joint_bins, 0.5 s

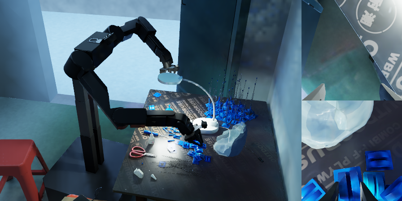R joints -55 17 54 -52 -51 -21 43, 691 -179 61, 68 5 -74, 8 -100 0, 23. L joints 44 -79 -72 110 75 7 -52, 338 385 73, 25 -11 -96, -42 -91 0, 60. Camera 880 -1461 1204, -29 77 -56, 94 35 0

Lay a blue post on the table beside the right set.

132 131 127 121 129 122 129 34 128 128 128 128 128 128 128 153
